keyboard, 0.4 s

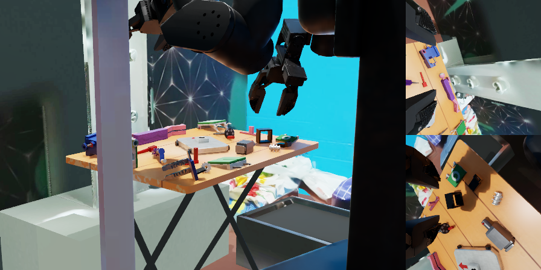R 183 220 1436, -18 89 42, -98 -13 -14, 53. L -157 44 1235, -41 56 72, 88 3 48, 82. Camera 311, 0 20 98, 100 0 0

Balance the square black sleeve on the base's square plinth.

R> a2 f9 s4 i5 q6 l6 x1
